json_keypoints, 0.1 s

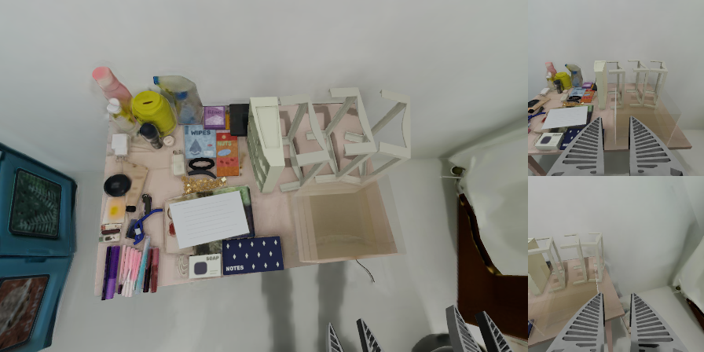R 772 -129 247, 85 -23 -48, -27 -96 0, 44. L 773 90 249, 90 4 -44, 4 -100 -1, 44. Base. Camera 895 257 677, 32 -11 -94, -7 -99 10
{"right": {"points": [670.0, -101.0, 303.9, 780.2, -98.2, 246.7, 763.0, -159.9, 246.5]}, "left": {"points": [665.3, 85.1, 301.8, 774.1, 57.6, 248.6, 771.6, 121.6, 249.0]}, "base": [0.0, 0.0, 0.000]}

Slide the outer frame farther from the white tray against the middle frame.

{"right": {"points": [675.8, -103.1, 309.3, 785.9, -102.3, 252.4, 769.0, -161.9, 252.6]}, "left": {"points": [669.9, 79.4, 306.4, 778.2, 51.5, 253.0, 776.1, 113.6, 252.4]}}
